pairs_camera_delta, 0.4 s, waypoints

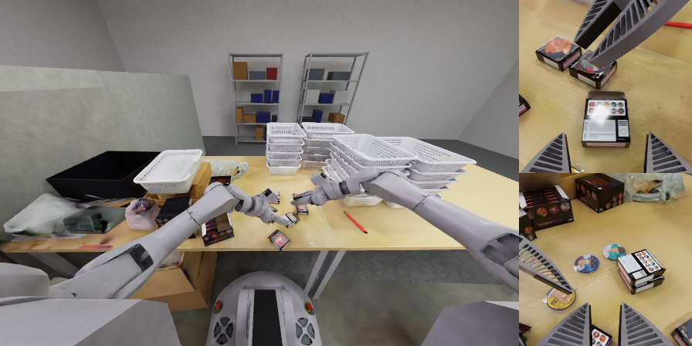R 181 143 750, -65 34 68, 52 -46 72, 30. L 108 220 733, 61 40 68, 50 47 -73, 81. Base. Camera 652, 0 -84 -54

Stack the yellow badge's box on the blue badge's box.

R: position x=+9 y=-4 z=-1 rotation rx=-0.2 ry=+0.0 rz=+0.2 grip=-11 | L: position x=+6 y=+1 z=+6 rotation rx=+0.1 ry=+0.4 rz=+0.4 grip=+2 | base forward=+0 left=+0 turn_left=+0.0
